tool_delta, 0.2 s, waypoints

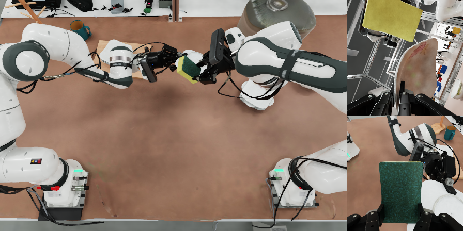R 78 687 441, -70 71 11, 16 0 99, 54. L 40 741 559, 91 -38 -15, 30 88 -37, 10. Camera 1032, -1 93 36, 100 1 0

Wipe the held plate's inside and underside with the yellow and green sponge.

R486502511500500500460 L500500500500500500490
